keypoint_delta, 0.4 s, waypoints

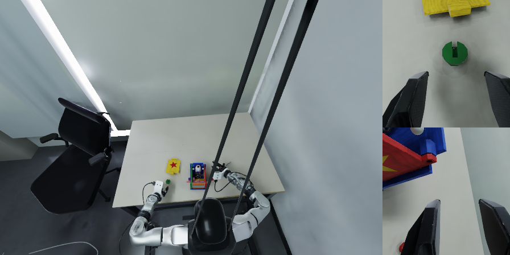R 134 955 478, -66 27 70, 11 -89 45, 30. L -198 1034 366, 23 61 76, 96 -1 -28, 48. Camera 1094, -1 76 65, 100 2 0

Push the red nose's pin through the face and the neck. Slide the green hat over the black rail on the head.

R504519501523493526562527532 L499499500496500501504500499
